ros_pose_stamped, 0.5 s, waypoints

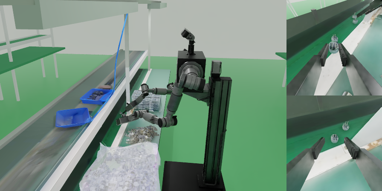R 536 -277 54, 65 -30 -70, -39 -92 4, 44. L 523 -56 53, 53 -64 -56, -77 -64 0, 22. Camera 84 1767 973, 13 -93 -34, -99 -14 0
right_pose: {position: {x: 0.5358, y: -0.2768, z: 0.0537}, orientation: {x: 0.906, y: -0.173, z: 0.374, w: 0.096}}
right_gripper: {position: 0.0440}
left_pose: {position: {x: 0.5226, y: -0.0561, z: 0.0531}, orientation: {x: 0.801, y: -0.374, z: 0.424, w: 0.199}}
left_gripper: {position: 0.0216}

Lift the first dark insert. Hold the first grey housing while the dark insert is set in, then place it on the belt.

right_pose: {position: {x: 0.5496, y: -0.2851, z: 0.0464}, orientation: {x: 0.890, y: -0.196, z: 0.402, w: 0.089}}
left_pose: {position: {x: 0.5603, y: -0.0236, z: 0.0399}, orientation: {x: 0.803, y: -0.364, z: 0.430, w: 0.193}}
left_gripper: {position: 0.0103}
